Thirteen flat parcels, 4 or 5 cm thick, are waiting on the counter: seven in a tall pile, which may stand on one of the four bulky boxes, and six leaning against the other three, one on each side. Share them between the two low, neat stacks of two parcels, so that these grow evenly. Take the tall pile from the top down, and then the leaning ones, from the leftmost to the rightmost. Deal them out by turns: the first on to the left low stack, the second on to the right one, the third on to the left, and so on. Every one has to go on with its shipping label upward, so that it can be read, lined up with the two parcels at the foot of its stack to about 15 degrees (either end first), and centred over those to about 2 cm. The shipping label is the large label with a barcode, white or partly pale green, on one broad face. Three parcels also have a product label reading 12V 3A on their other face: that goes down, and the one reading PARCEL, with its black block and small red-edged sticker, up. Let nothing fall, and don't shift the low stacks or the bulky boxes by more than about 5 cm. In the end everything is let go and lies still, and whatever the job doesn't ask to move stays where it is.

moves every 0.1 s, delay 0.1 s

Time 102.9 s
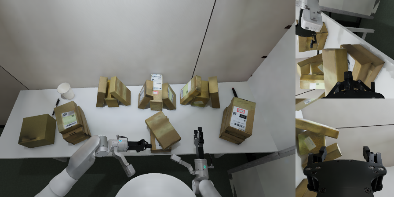C560 R551711322495484599496599515070e593714188 L496727306586550511455584469000e384703243

R482519486496482498500
R483519486496482498500
R485520486496481497500
R487522486495481496500
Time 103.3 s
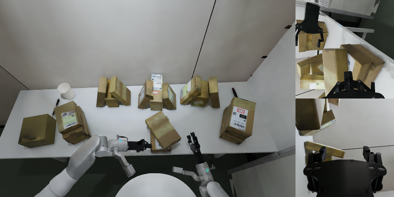C560 R543717316467488594494599511070e603705188 L496727306586550511455584469000e384703243

R490522487495483496500
R493520488496486497500
R496517491496490497500
R498515493496492497500
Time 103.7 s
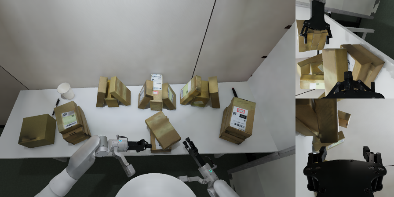C560 R539724312447494585497600505070e611698192 L496727306586550511455584469000e384703243

R499512493497493498500
R500511495498495498500
R500510496498496498500
R499509496498496499500
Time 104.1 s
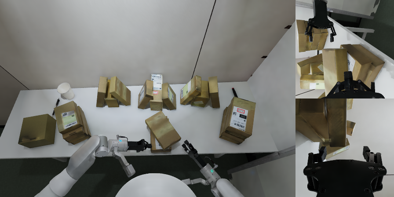C560 R537727309440498580499600502070e614695194 L496727306586550511455584469000e384703243

R500509496498495499500
R500509496498495499500
R501507498498498499500
R502504500
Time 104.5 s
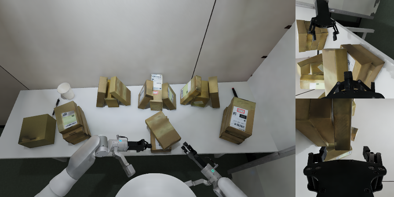C560 R537729308435499576500600501070e615694195 L496727306586550511455584469000e384703243

R501503500
R501503500
R501503500
R502503500
R501502500
hold
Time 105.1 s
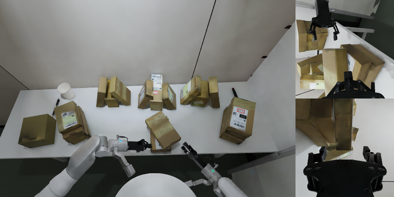C560 R537730308435500576500600500070e615694196 L496727306586550511455584469000e384702242

hold
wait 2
R495500503500502500500 L495496493497499495540
R490500506500503500500 L489491486494499491540
R483497513 L484491483493498489540
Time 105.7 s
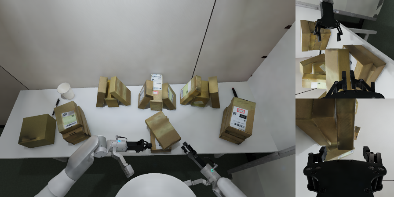C560 R535730309437501578501600499070e614697196 L494724304589544510461586466028e382700239

R481497520 L483490484493498487540
R480497524 L483493487492498487531
R480497524 L482495493493497487518
R484497519 L481497501493496487506
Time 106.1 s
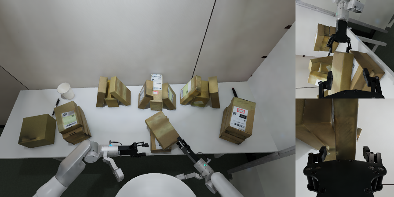C560 R528730318438501578500600499070e610705200 L488718300596526509480588457070e377694232

R489497513 L481498506492496487500
R494499506500500500460 L488501505474493490500
R497499502500500500460 L495503502457492493500
R499499500500500500460 L499505498451493495500
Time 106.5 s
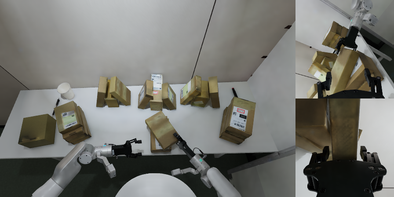C560 R525730321438501578500600499040e607710203 L483717302598514512499568426070e375690230

R499498500501500500460 L501503498451493495500
R499498500501500500462 L501503497452494495500
R499498500501500501462 L501502497452493494500
R500494500500500501462 L501501497452493494500
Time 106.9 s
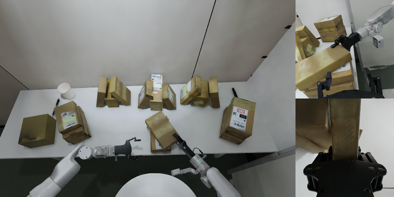C560 R525730321438501578500600499040e607710203 L483718302598515512512501401070e374687231

R500489500 L501502496451494494500
R500480500 L501502497451493494500
R500475500 L501501499452493494500
R500478500502493498490 L501501498452493494500
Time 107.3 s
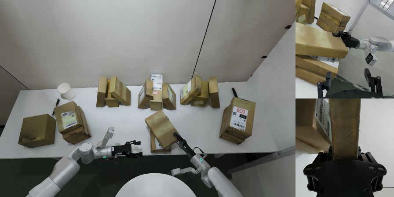C560 R525724321438501578500600498040e610708204 L483718301598515511518433428070e374686231

R499484499502485495490 L500501499452493494500e499497503
R502485500502483494490 L492502506469495491500e500500503
R503484500502484494490 L484503514486495489500
R502486499501484494490 L483505519489494488500
